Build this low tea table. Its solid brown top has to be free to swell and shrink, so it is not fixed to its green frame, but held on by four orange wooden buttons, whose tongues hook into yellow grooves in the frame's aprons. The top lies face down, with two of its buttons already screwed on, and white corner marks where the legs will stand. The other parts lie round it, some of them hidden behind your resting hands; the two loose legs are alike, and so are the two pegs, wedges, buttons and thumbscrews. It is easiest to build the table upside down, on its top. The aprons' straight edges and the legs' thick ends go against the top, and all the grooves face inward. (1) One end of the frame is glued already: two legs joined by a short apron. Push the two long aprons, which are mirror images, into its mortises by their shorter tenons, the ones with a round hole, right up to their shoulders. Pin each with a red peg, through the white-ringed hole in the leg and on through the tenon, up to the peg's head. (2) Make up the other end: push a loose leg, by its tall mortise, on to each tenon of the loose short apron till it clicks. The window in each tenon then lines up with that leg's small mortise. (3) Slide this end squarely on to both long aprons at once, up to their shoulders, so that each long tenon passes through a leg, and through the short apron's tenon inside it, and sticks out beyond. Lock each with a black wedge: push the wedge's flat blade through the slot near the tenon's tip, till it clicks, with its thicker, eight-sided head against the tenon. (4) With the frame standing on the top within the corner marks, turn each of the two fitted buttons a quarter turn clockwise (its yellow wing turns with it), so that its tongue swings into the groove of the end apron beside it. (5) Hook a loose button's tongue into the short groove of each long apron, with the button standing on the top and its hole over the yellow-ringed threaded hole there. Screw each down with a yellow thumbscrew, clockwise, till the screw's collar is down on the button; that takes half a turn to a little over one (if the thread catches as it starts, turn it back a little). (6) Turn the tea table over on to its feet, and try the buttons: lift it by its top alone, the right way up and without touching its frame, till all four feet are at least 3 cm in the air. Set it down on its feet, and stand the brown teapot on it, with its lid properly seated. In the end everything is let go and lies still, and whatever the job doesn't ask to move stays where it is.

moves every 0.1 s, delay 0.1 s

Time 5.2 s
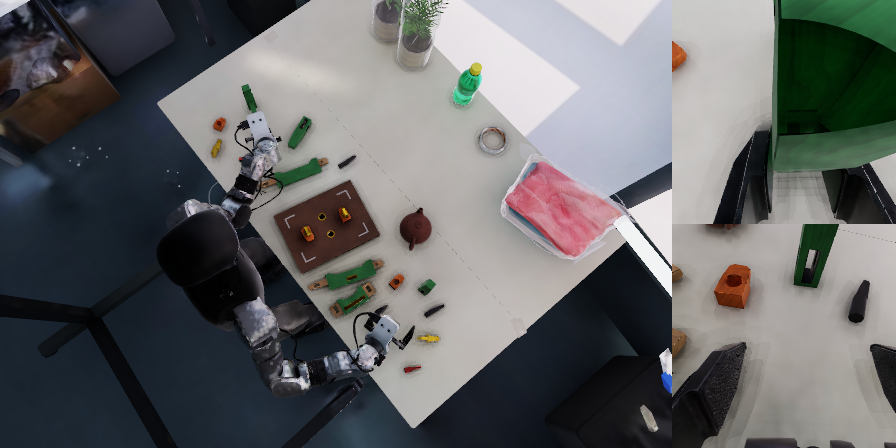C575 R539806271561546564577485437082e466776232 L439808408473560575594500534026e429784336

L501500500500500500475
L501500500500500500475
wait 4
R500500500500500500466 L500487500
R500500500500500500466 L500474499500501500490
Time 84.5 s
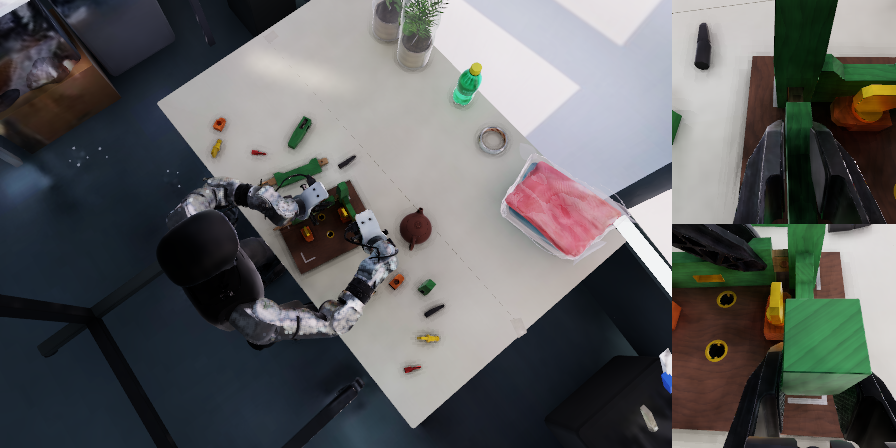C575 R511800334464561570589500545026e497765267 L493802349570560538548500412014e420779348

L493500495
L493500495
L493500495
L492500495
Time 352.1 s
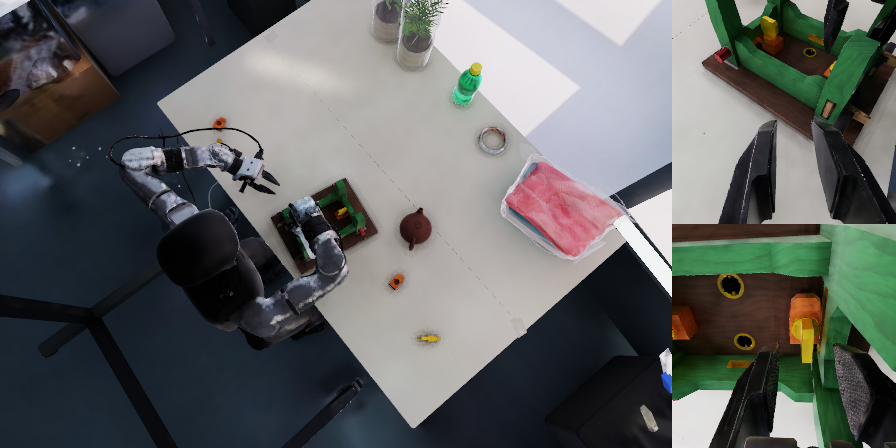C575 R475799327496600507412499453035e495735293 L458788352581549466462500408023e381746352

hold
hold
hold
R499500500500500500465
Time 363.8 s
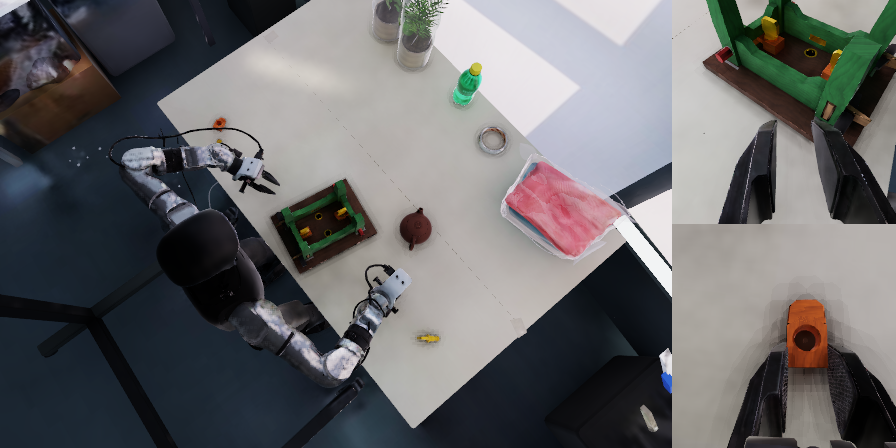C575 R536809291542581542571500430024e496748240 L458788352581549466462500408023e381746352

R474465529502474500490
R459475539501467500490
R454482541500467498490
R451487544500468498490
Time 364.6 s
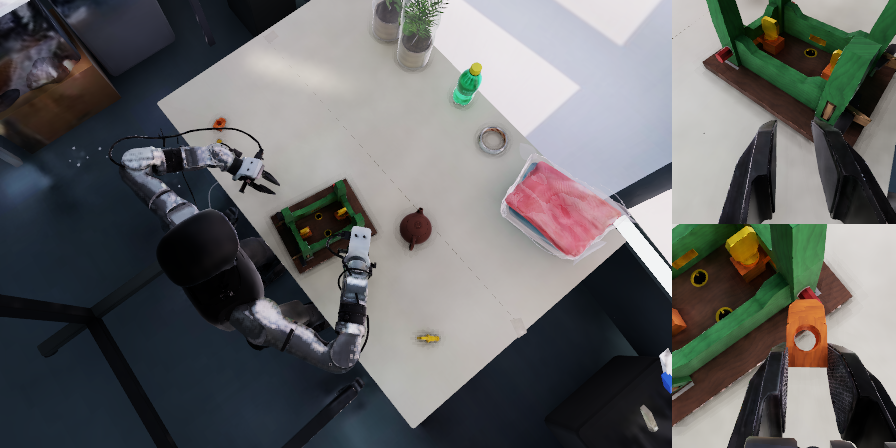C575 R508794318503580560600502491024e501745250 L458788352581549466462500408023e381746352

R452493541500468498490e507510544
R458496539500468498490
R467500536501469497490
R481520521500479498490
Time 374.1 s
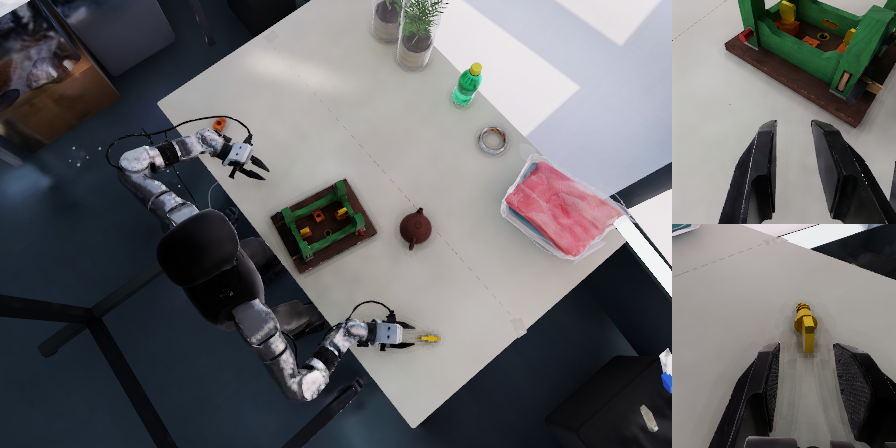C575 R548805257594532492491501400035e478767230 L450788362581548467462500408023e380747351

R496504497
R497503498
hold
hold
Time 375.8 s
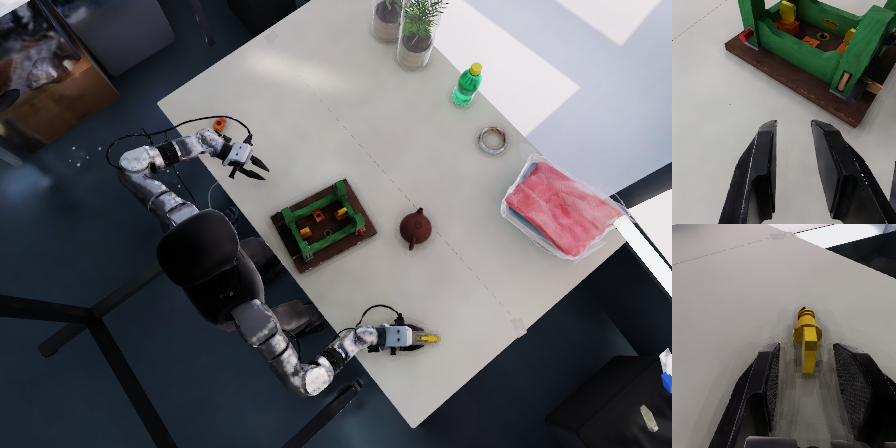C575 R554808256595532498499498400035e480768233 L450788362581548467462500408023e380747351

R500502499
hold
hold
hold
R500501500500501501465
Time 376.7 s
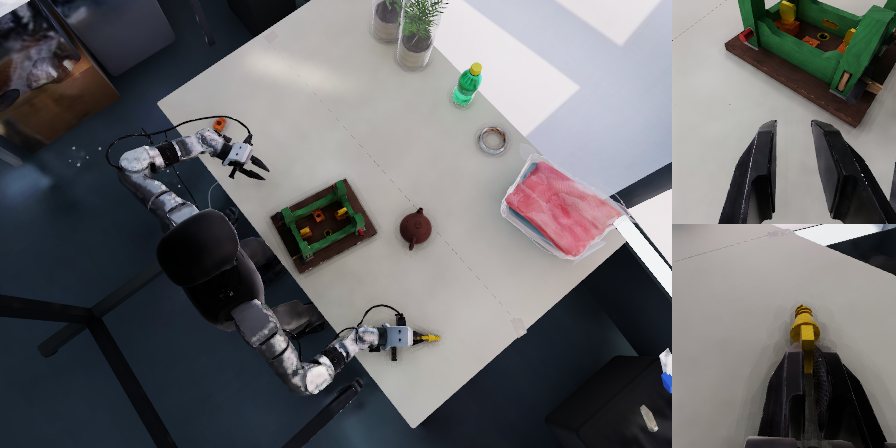C575 R555809256594533498498498400007e480768233 L450788362581548467462500408023e380747351

R500500500500500500494
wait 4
R500486500500499500494
R499473501500498501494
R495471509503485503494
R492475517506474505494
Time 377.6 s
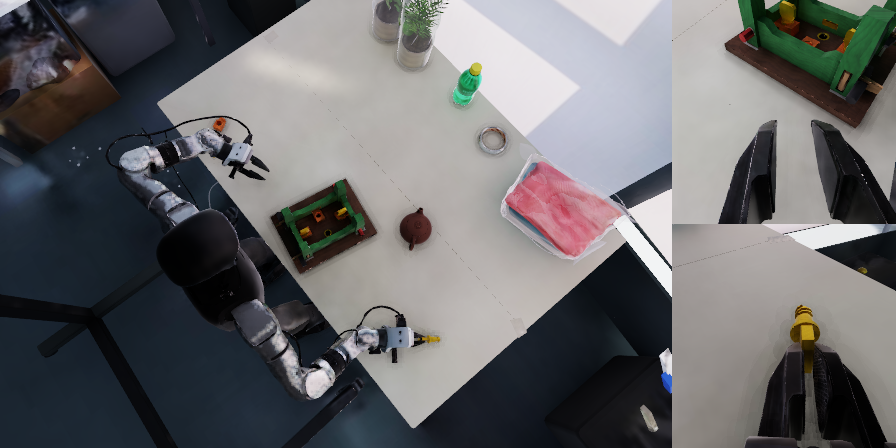C575 R554805256594534500502496400007e481764230 L450788362581548467462500408023e380747351

R485481525506466506494
R482482532507463506494
R478484536506462505494
R476485536505462504494
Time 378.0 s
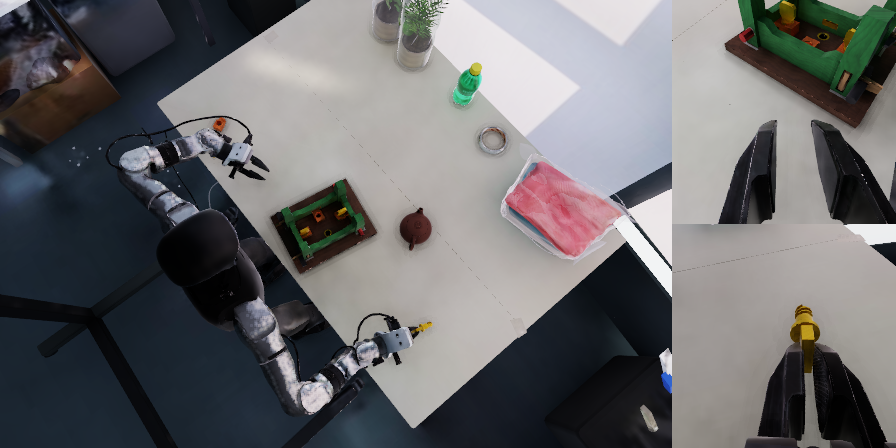C575 R548799263583541539541503409007e480752224 L450788362581548467462500408023e380747351

R473486536503461503494
R472487535501462503494
R472489534498462501494
R470491535497461501494
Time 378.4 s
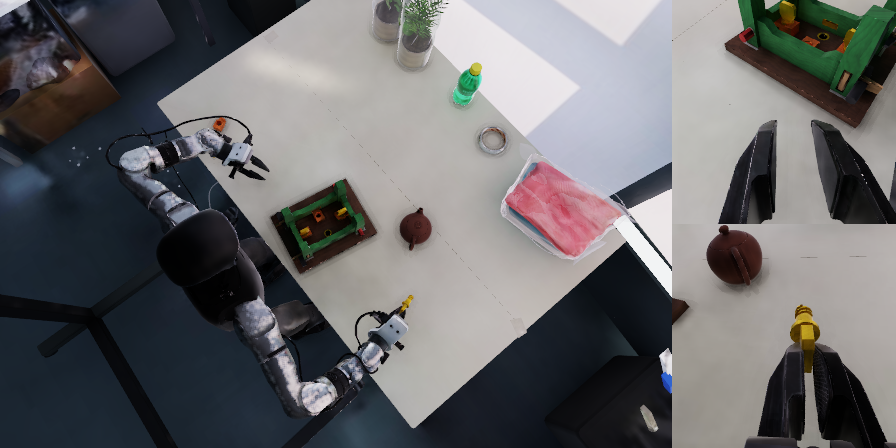C575 R538794277553542574578509439007e482747224 L450788362581548467462500408023e380747351

R468494533494462500494
R467495531492462499494
R466496531489463498494
R466497532488463497494
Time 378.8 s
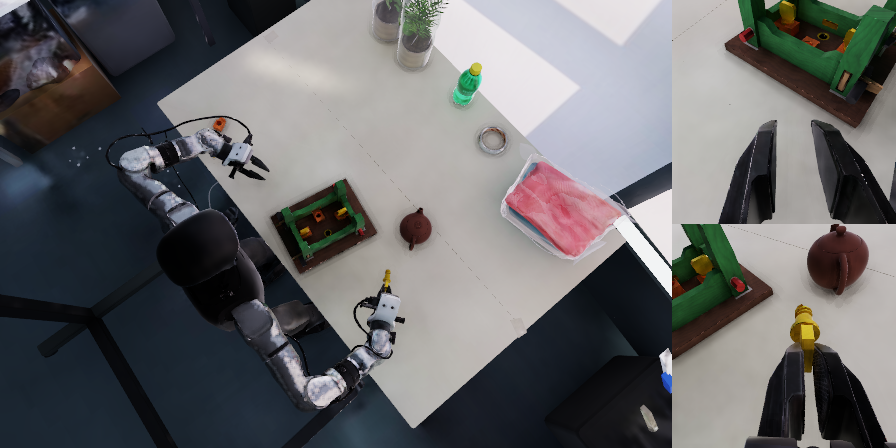C575 R527790290513545588598506482007e487747228 L450788362581548467462500408023e380747351

R464499532486464497494
R463498534485464495494
R463498534482466493494
R463498534480468491494
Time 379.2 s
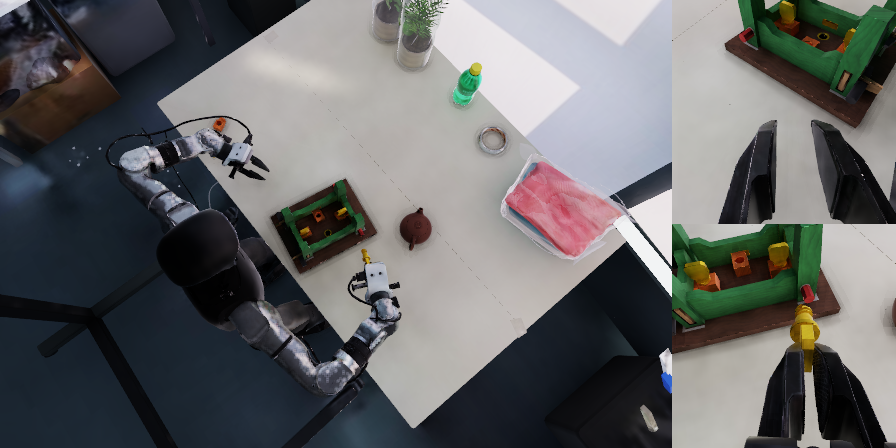C575 R515787304478558579596500527007e494748237 L450788362581548467462500408023e380747351

R463499534477470488494
R464499534476472486494
R466499533474476483494
R468499533473479481494
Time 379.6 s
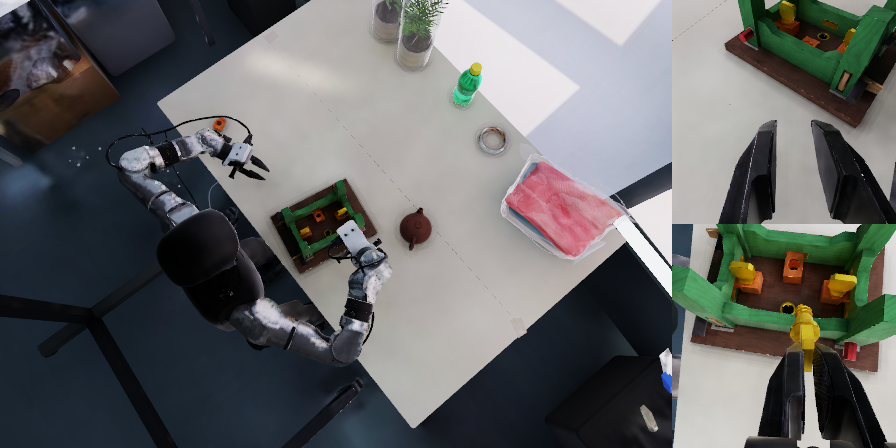C575 R501784319462578549578498563007e502746255 L450788362581548467462500408023e380747351

R470499533473484477494e498477580
R473500533473488475494
R481501530475494472494
R485502528477498471494
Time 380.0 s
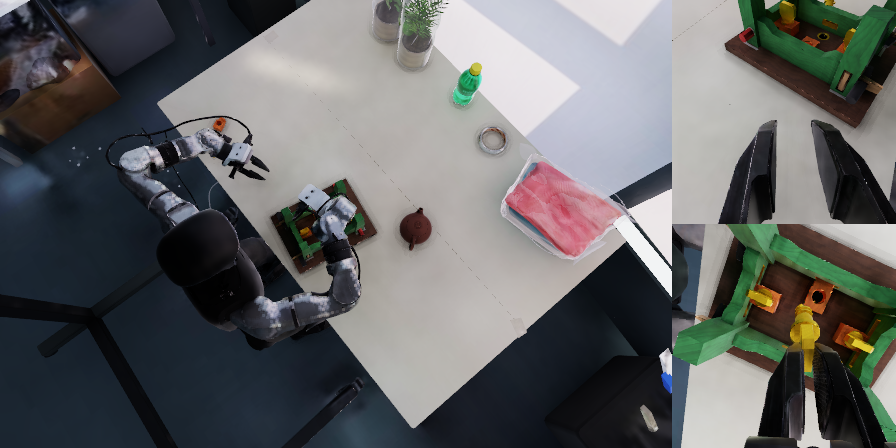C575 R487783332478597513559502581007e500739282 L450788362581548467462500408023e380747351

R495510519483502474494
R502517512488505478494
R508522505495505486494e479502518
R508523504499503492494e489505509
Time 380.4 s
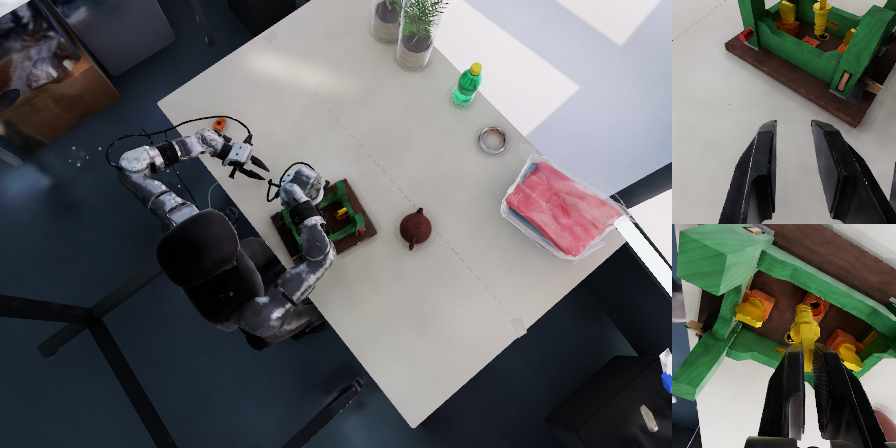C575 R482788338505600492557504582007e487735301 L450788362581548467462500408023e380747351

R506514502500502497494
R501506503
R501499503
R501498503
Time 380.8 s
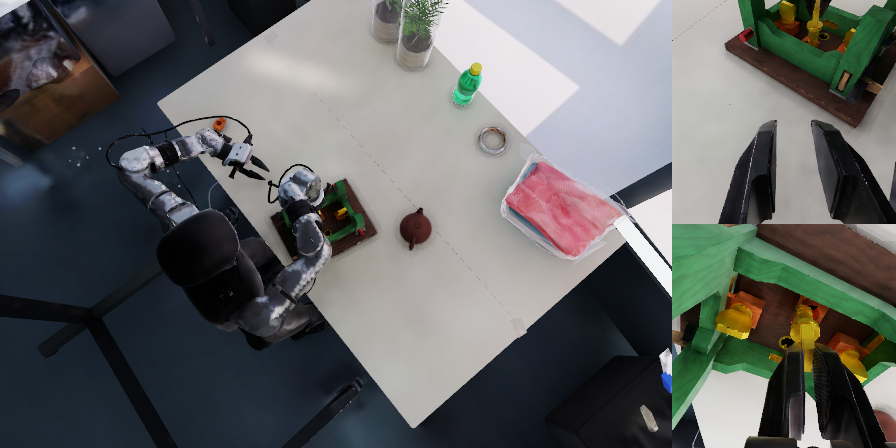C575 R483793338509599490559503580007e484736303 L450788362581548467462500408023e380747351

R501498503
R501498503
R501498502
R500497502
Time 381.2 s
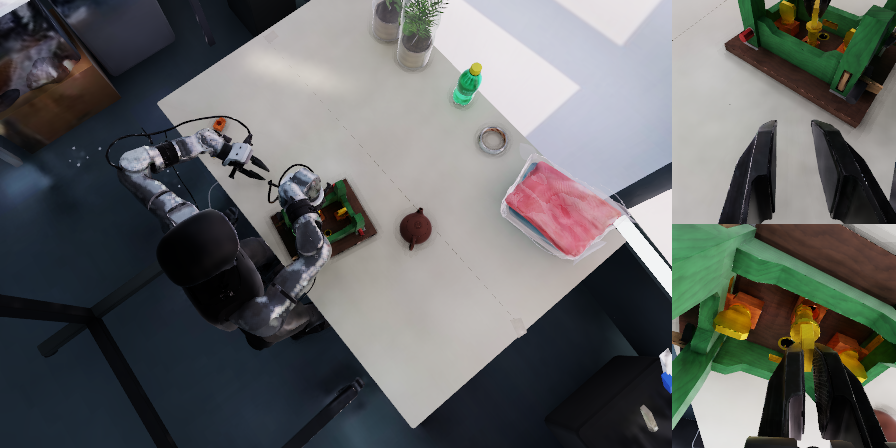C575 R483793338509599490559503580007e484736303 L450788362581548467462500408023e380747351

R500498501
hold
hold
hold
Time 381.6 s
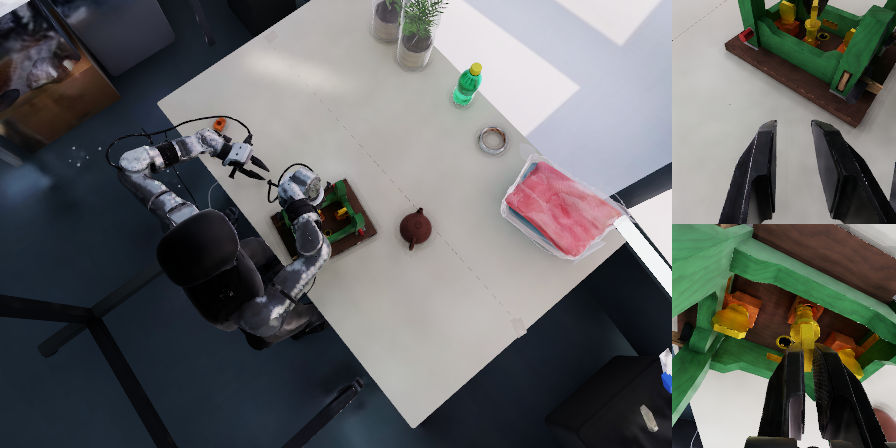C575 R484793338510599491559502581007e484736303 L450788362581548467462500408023e380747351

R501500501500500497494
R502500502499500495494
R503500501499500495494
R505499501500501497494
R504499500
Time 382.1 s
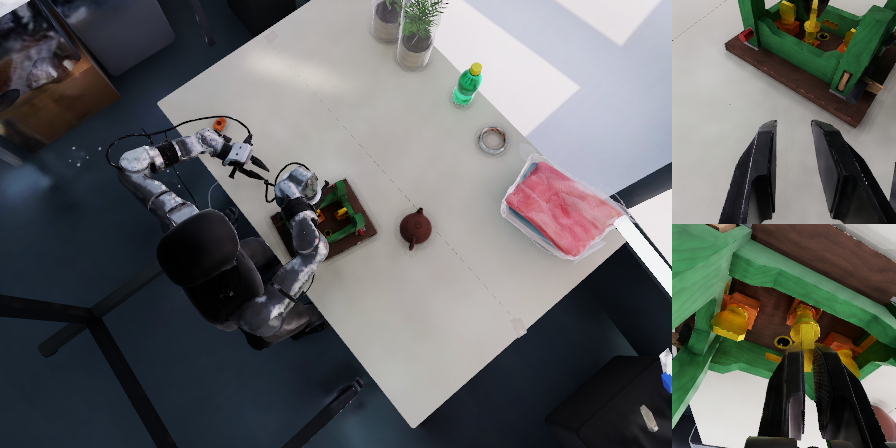C575 R483793339513599490558500581007e483736304 L450788362581548467462500408023e380747351

R503500500
R504499500
R504499500
R502500500
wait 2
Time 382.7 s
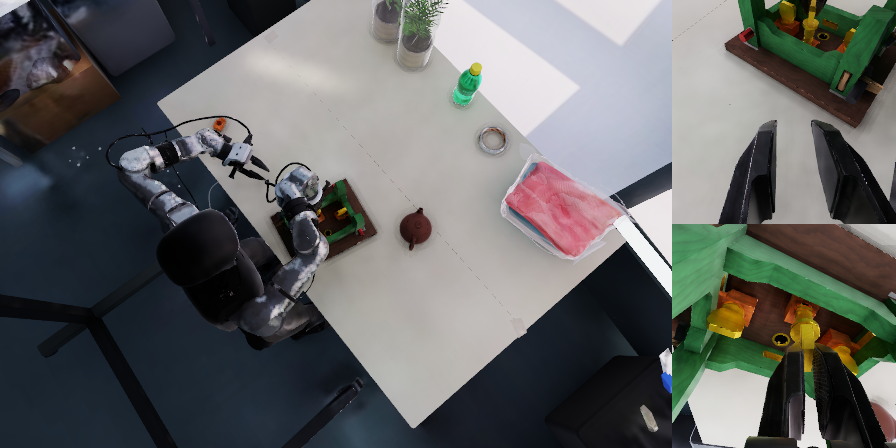C575 R484793339514599490559499581007e483736304 L450788362581548467462500408023e380747351

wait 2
R501500499
R502501499
R501501499
hold
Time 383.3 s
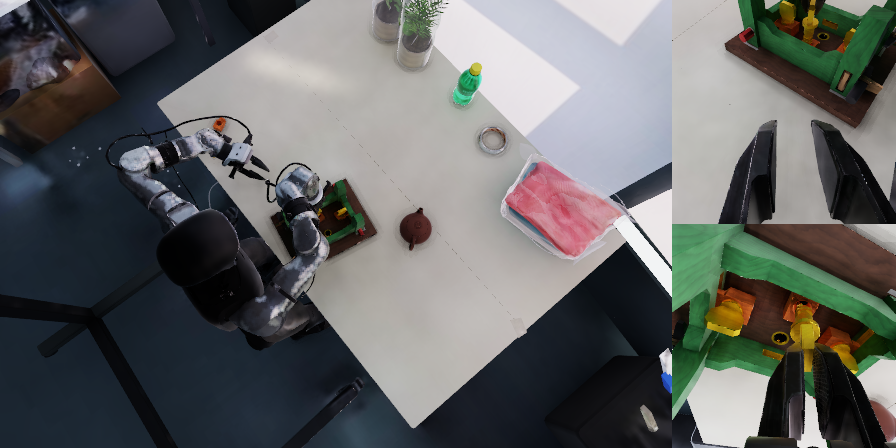C575 R485793339514598490559499581007e483736304 L450788362581548467462500408023e380747351

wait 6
R501502499
R501503499
R502503499
R502502500
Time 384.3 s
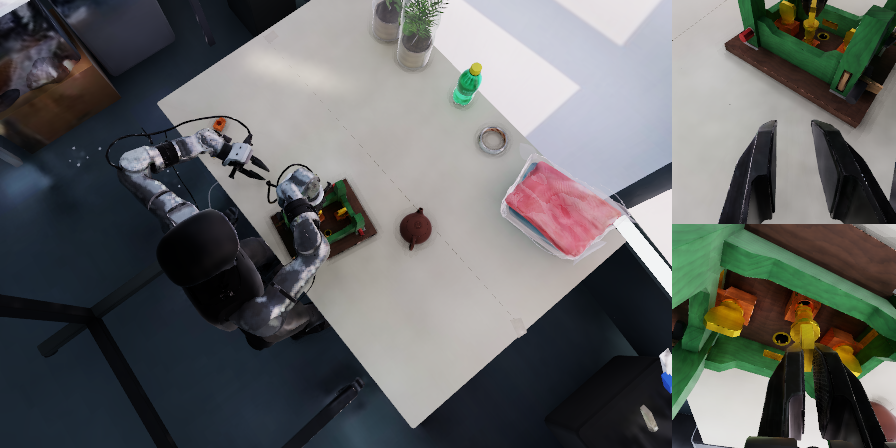C575 R485794338514599490559500581007e483736304 L450788362581548467462500408023e380747351

R501502500
R501503500
R502503500e498497501
R502503499e498497501
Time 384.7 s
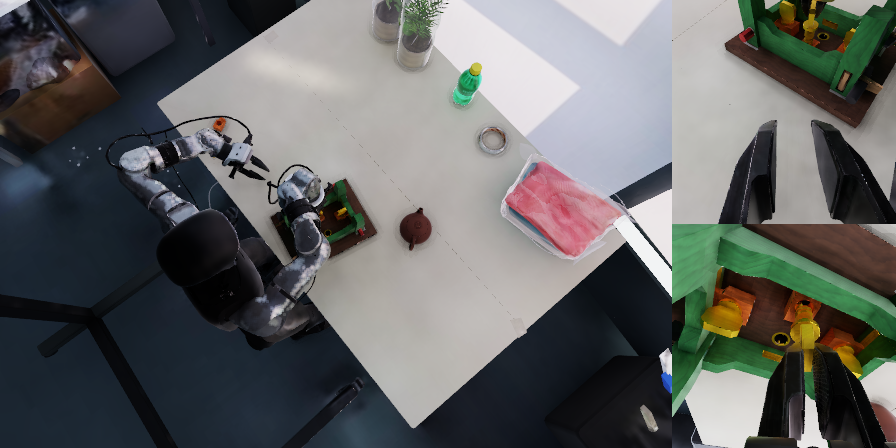C575 R485794338514598490559500581007e484737304 L450788362581548467462500408023e380747351

R501505500
R500500500
hold
hold
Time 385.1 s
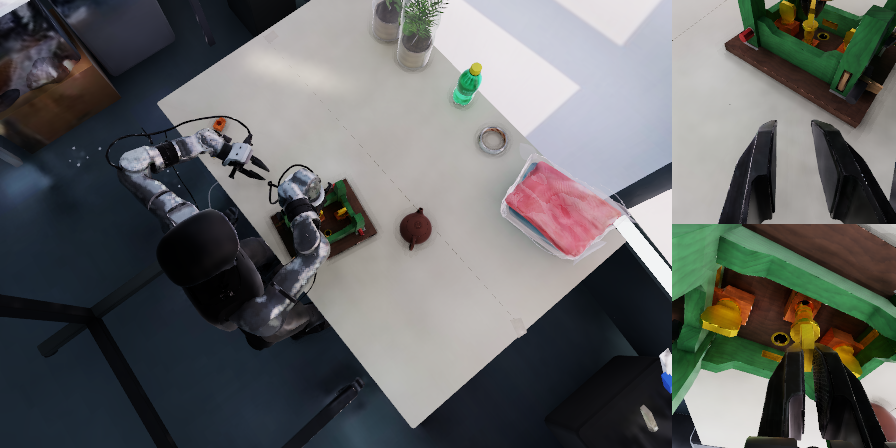C575 R485794338514599490559500581007e483736304 L450788362581548467462500408023e380747351

hold
hold
R500502500
R501504501
R502504501
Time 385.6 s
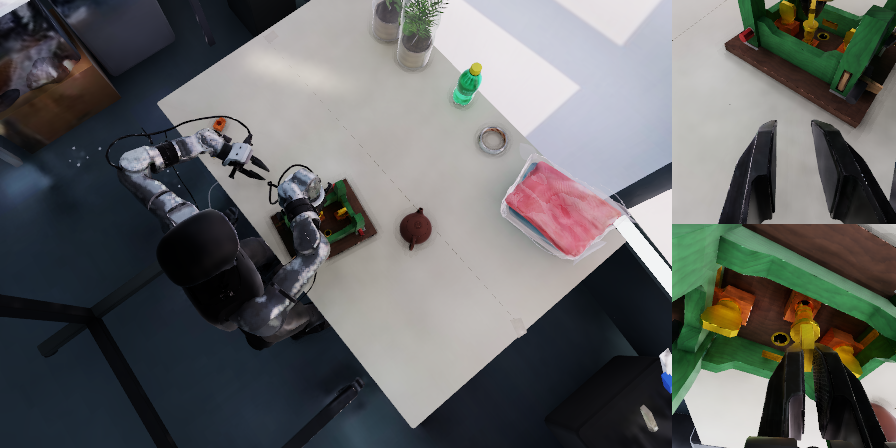C575 R485794338514599490559500581007e483735304 L450788362581548467462500408023e380747351

R504503502
R504503502
R503502501
R501501500
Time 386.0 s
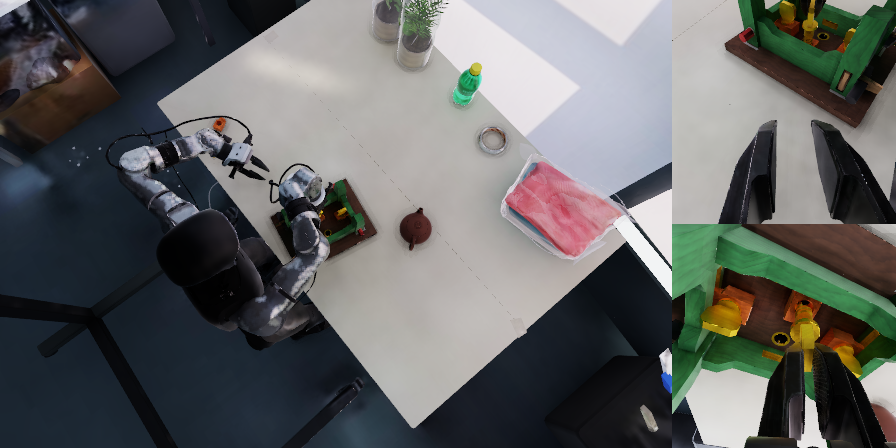C575 R485794338513599489560501580007e483736304 L450788362581548467462500408023e380747351

hold
R502501501
R502500501
hold
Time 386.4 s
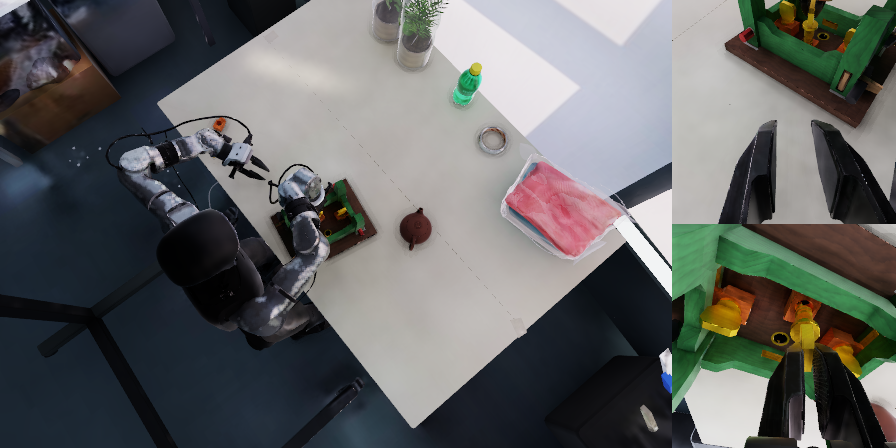C575 R485794338514599490559500581007e483735304 L450788362581548467462500408023e380747351

R500500500
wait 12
R500501501
R499501502
R498501502
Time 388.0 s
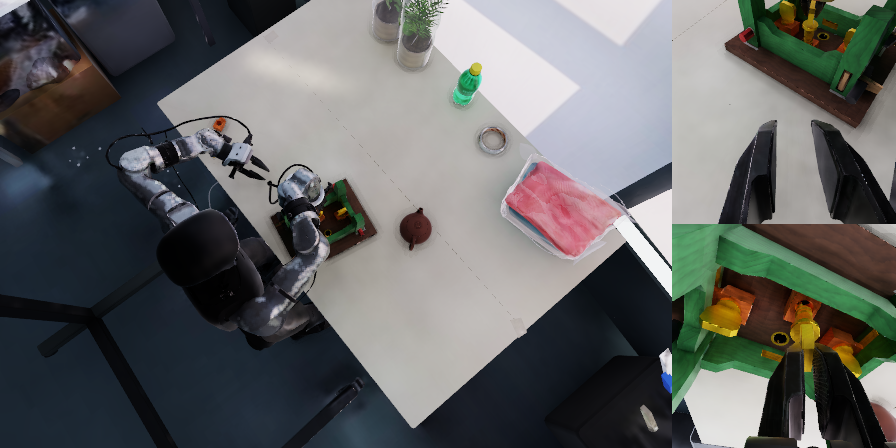C575 R485794338514598490559500581007e483735304 L450788362581548467462500408023e380747351

R497502503
R498502502
R500501501
hold
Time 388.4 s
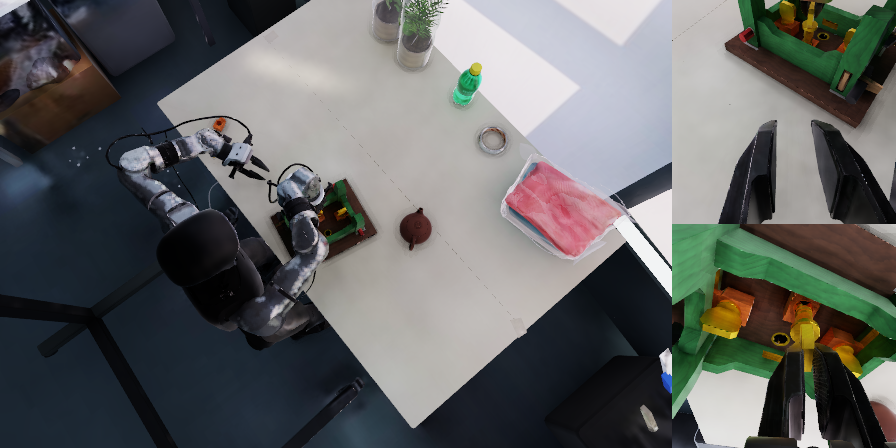C575 R485794338514598489560500580007e482736304 L450788362581548467462500408023e380747351

hold
hold
hold
R500500500500500500494
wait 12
R500501499
R499502498
R499502497
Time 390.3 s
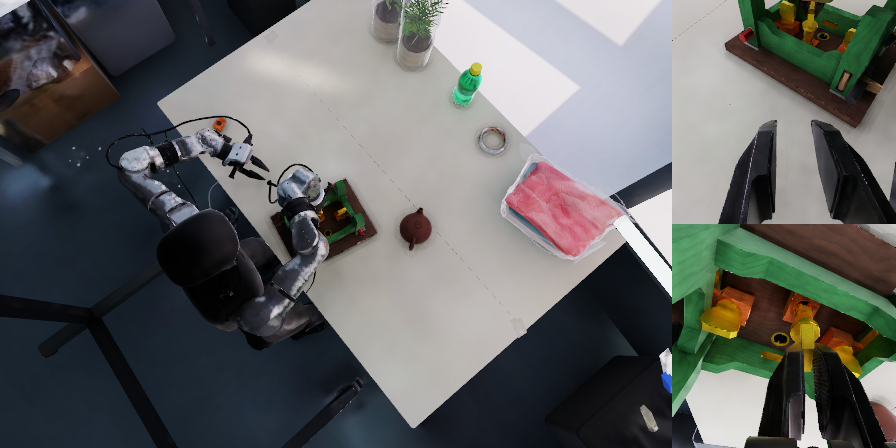C575 R485794338515598490559500580007e483735304 L450788362581548467462500408023e380747351

R499501496
R499501498
R500501499
hold
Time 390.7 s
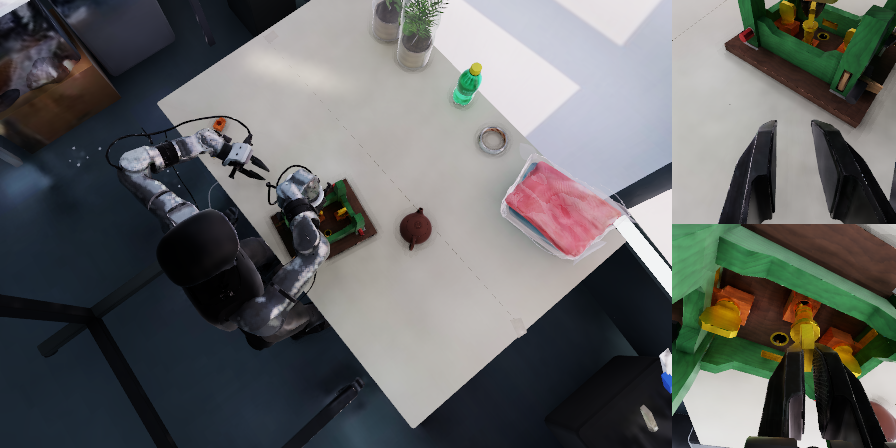C575 R485794338515598491559498581007e483735304 L450788362581548467462500408023e380747351

R499503499
R499504499
R499504499
R500500500
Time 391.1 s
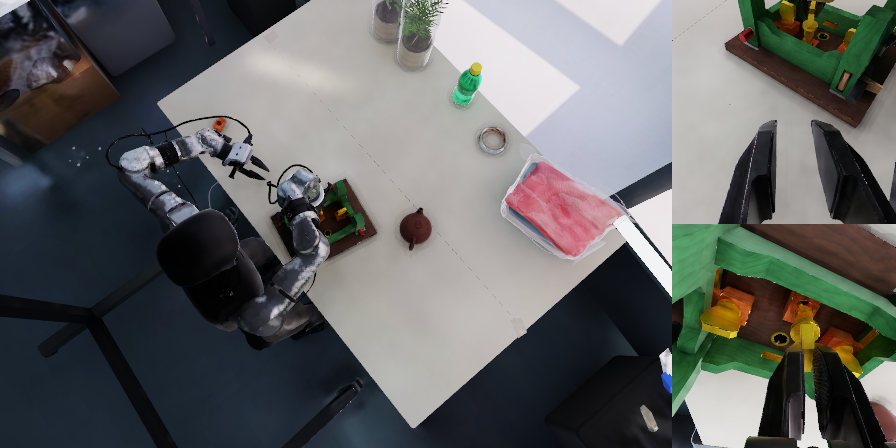C575 R485794338515598490560499580007e483735304 L450788362581548467462500408023e380747351

hold
hold
hold
hold
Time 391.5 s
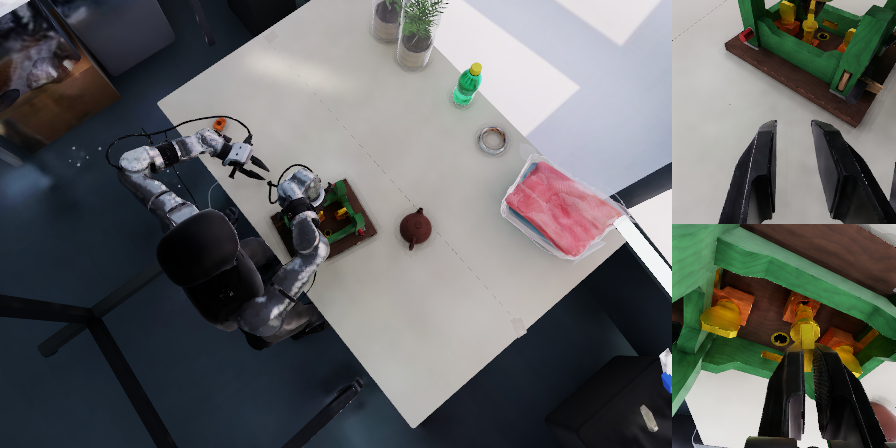C575 R485794338514598490560499580007e483735304 L450788362581548467462500408023e380747351

hold
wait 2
R499497501500500499494
R497494501
R497495501
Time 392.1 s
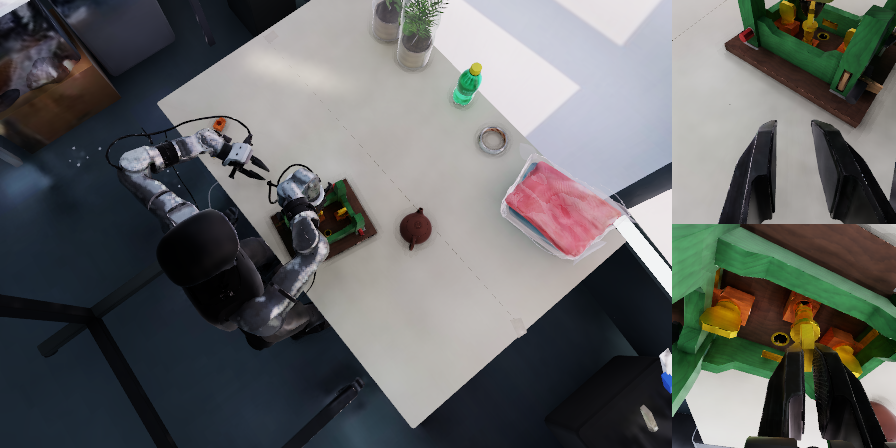C575 R485794338515598490559499580007e483735304 L450788362581548467462500408023e380747351

R498496501
R498497501
R498497501
R499497501
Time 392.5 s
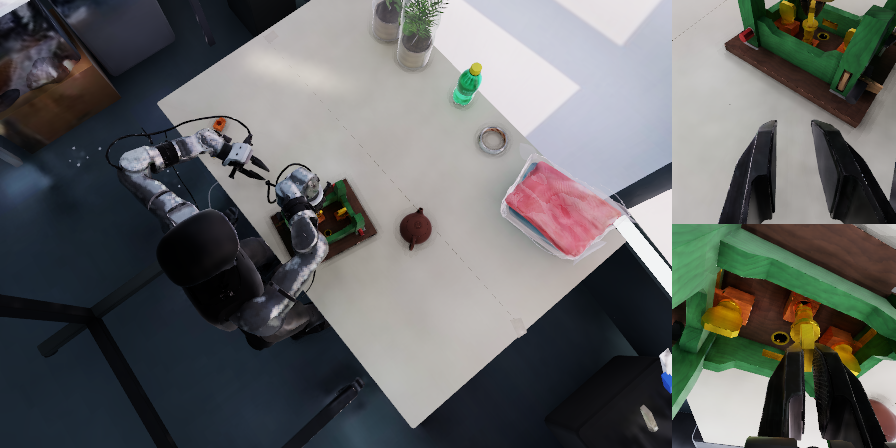C575 R485794338515598490559499580007e482735304 L450788362581548467462500408023e380747351

R499497501
R499498501
R499498501
hold
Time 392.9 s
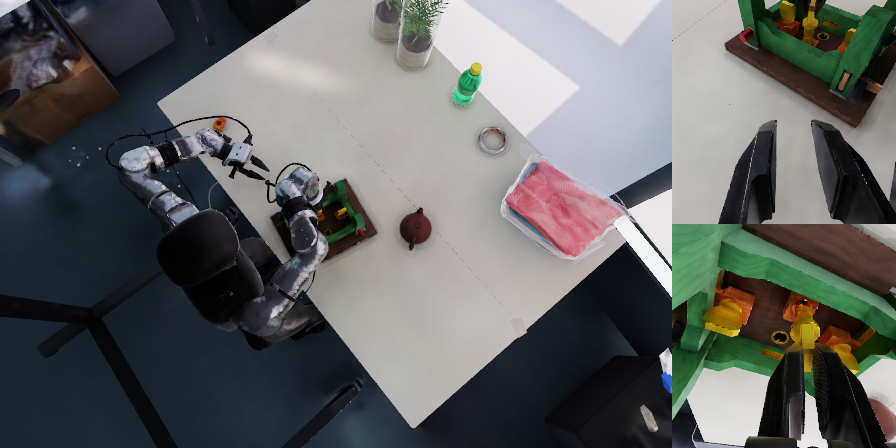C575 R485793339516598490559499580007e482735304 L450788362581548467462500408023e380747351

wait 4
R499500500500500499494
R500501499
R501502499
R501503499
